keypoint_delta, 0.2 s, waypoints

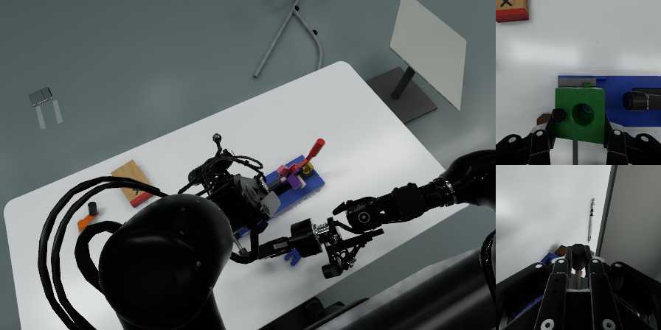R 3 759 148, -89 40 -21, -35 -91 -23, 18. L -59 721 241, -16 95 25, 84 0 54, 49. Camera 847, 0 89 45, 100 0 0

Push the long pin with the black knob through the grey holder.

R493499509495486497508518504 L500500500465501476536501522
